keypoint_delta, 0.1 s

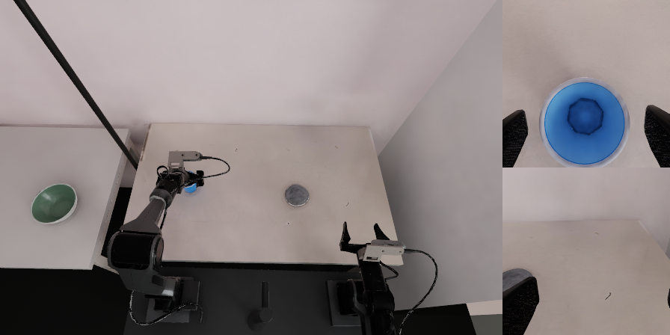R 350 851 268, 6 19 98, 100 -2 -6, 94. L -230 909 469, 0 87 49, 100 0 1, 94. Camera 1000, 1 87 49, 100 -1 0

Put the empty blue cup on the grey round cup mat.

L499513506500500500500500501
